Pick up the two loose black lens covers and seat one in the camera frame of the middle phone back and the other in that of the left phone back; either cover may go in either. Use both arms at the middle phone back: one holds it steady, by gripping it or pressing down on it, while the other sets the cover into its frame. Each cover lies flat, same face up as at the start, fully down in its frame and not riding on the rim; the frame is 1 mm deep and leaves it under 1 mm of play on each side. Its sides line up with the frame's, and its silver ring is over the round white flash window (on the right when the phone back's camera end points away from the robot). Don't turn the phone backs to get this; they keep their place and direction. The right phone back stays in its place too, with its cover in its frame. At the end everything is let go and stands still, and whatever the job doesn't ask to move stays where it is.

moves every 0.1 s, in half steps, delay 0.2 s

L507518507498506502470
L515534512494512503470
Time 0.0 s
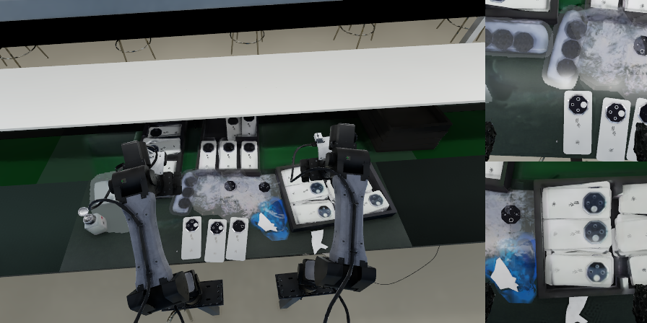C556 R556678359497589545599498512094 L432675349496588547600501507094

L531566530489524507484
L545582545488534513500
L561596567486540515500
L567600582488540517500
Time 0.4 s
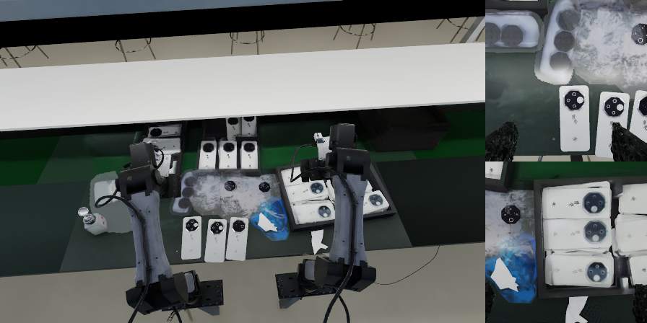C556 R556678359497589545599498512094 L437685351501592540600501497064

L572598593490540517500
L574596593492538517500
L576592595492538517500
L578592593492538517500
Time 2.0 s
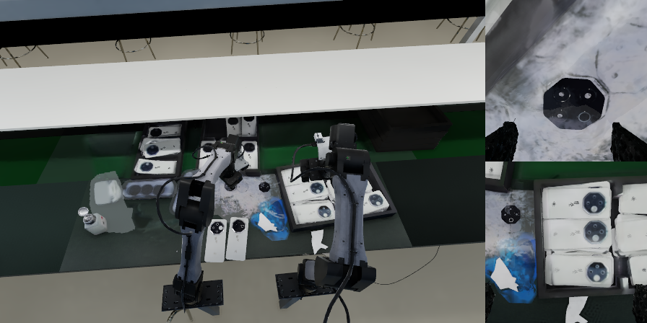C556 R556678359497589545599498512094 L480740389498600508569507428064

L498508500496506504500
L498504500498506504500
L498504502498504504500
L498504502
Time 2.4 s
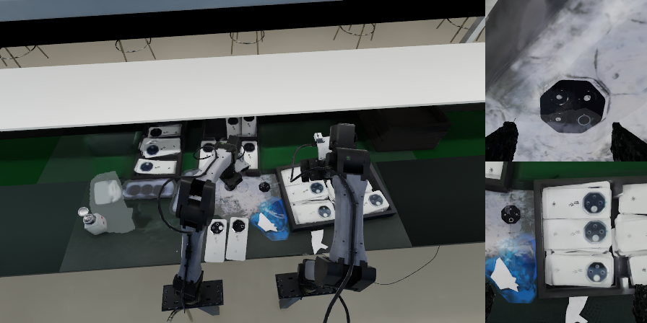C556 R556678359497589545599498512094 L480741389498600508568507427064

hold
hold
L500498496
L501498494
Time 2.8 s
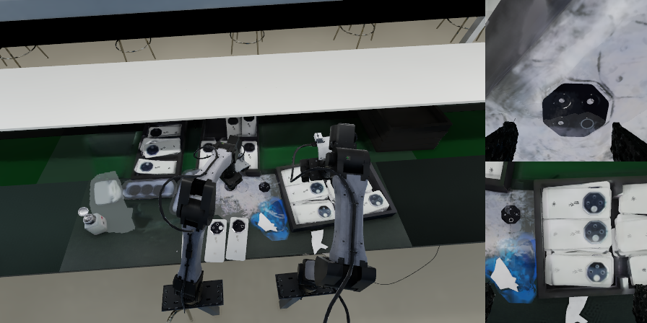C556 R556678359497589545599498512094 L480742390497600508567508426064

L499498494
L499500494
L496500496
hold
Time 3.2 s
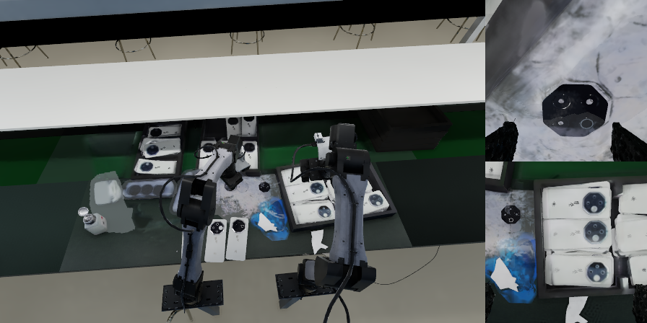C556 R556678359497589545599498512094 L480742390496600507566508426064

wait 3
L506506505504500500500
L511512509
L511516509506500501500
L513520510506500501500
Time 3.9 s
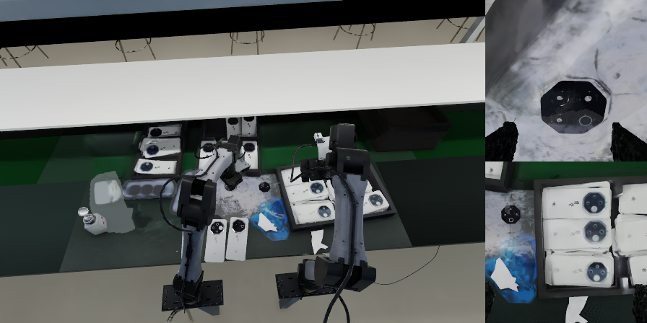C556 R556678359497589545599498512094 L480742389496600507566508425064

L511518509506500501500
L505520507
L504522502
L500524500
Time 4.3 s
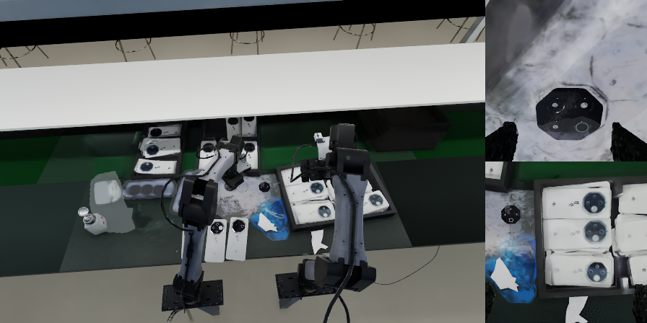C556 R556678359497589545599498512094 L481743390495600507565509425064

L500524496500498500500
L500524496
L500522496
L501522494
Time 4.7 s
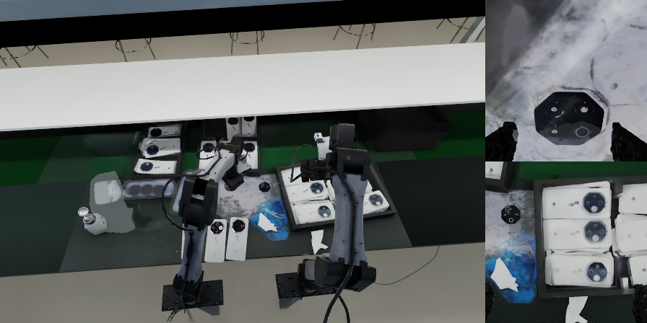C556 R556678359497589545599498512094 L481744389495600507565509425064

L501520494500498500500
L500516496
L502514498
L502514498
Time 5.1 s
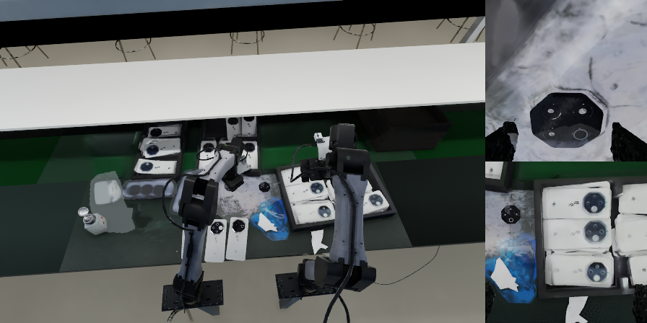C556 R556678359497589545599498512094 L481745389494600507565509424064

L502514498
L502512500
L502506502
hold
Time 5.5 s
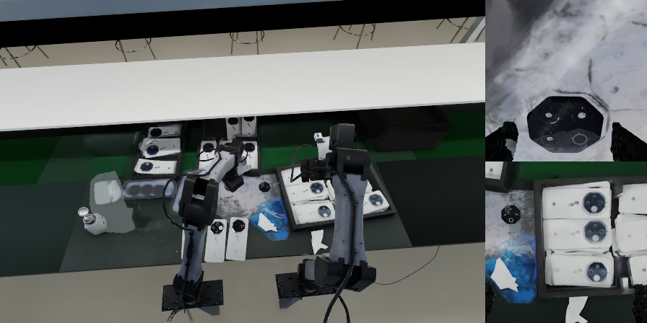C556 R556678359497589545599498512094 L481746389494600507565509424064

hold
L500502500500498500495
L500502500500498500495
L500502498498498500494
L498502500498498500494
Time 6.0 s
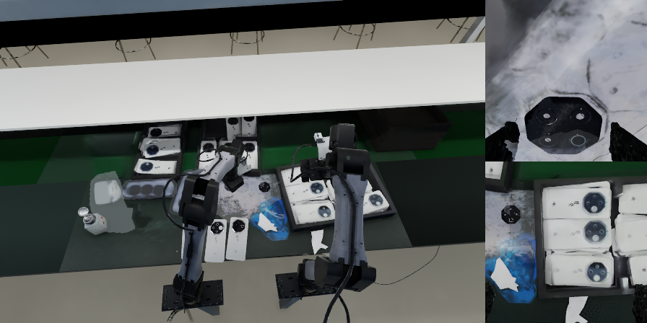C556 R556678359497589545599498512094 L481746389494600507565509425060

L498502500498498500494
L498502500498500500494
L500500500498500500494
L500500498498500500494
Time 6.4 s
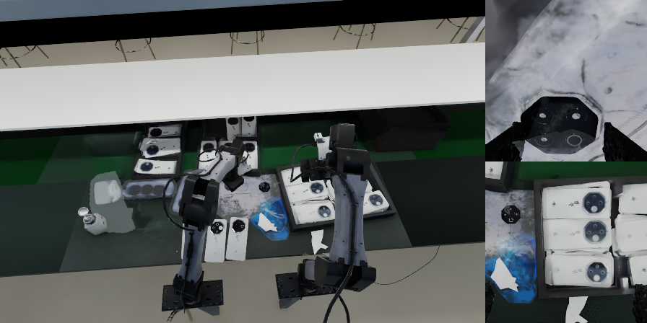C556 R556678359497589545599498512094 L482746389494600507565509425053

L500500500500500500494
L502500502500500500494
L500500502500500500495
L502500502500500500495
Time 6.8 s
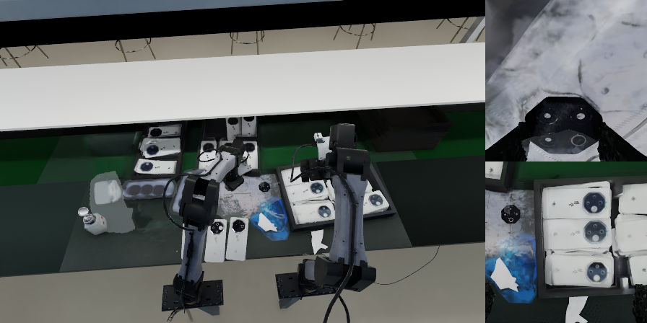C556 R556678359497589545599498512094 L482746388494600507565509425047

L502500502500500500507
hold
hold
hold
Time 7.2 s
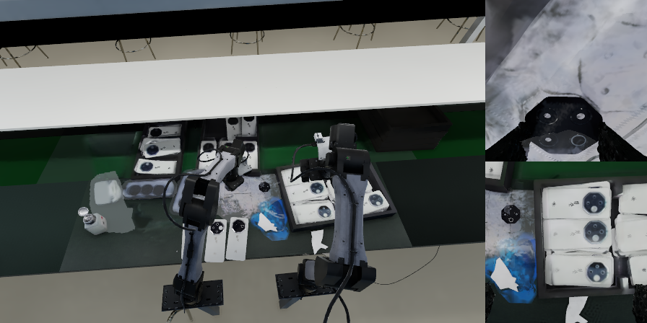C556 R556678359497589545599498512094 L482747388494600507565509425047

L500478502
L500458500
L481428476502486498500
L462404445500472498500
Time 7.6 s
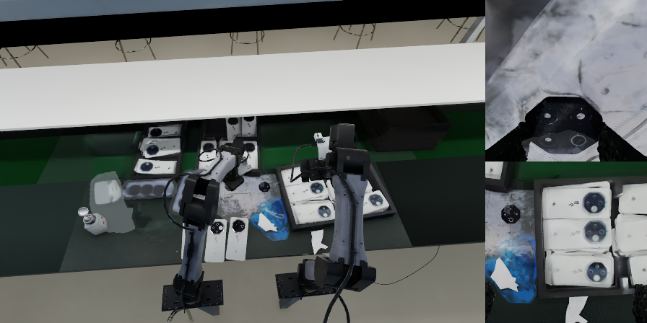C556 R556678359497589545599498512094 L482746389494600507565509425047

L431410400500446496500
L406414369503426494500
L392442355503412492500
L395468363507406493500
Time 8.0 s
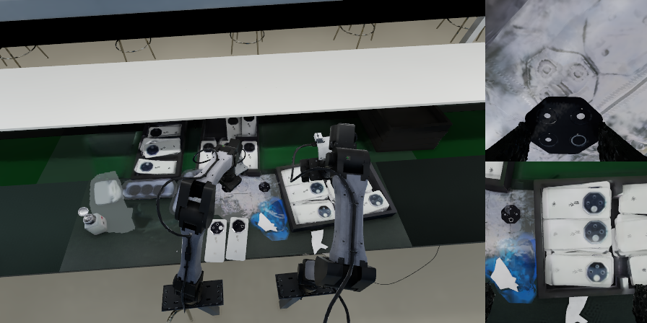C556 R556678359497589545599498512094 L474739378493600503579508439047

L407494381509404491500
L417508398511402491500
L436512426515402490500
L448514446515404492500
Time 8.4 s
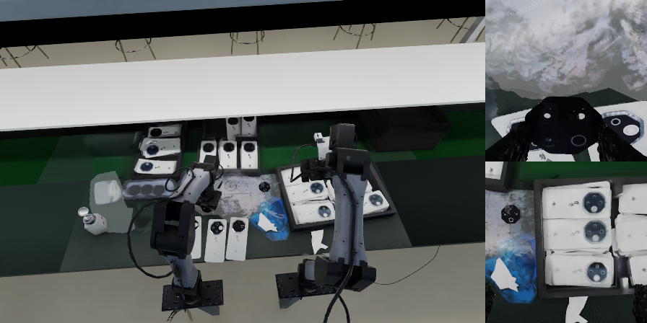C556 R556678359497589545599498512094 L454739355492600497598507482047

L464512466515404492500
L472512477515404492500
L481510486515402492500
L487506490515402492500
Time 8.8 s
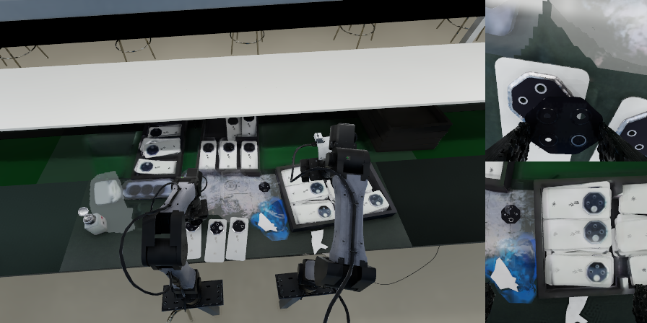C556 R556678359497589545599498512094 L444745345495600495595506530047

L490500497513414493500
L492498499513428495500
L496498498511452495500
L497500494508472497500
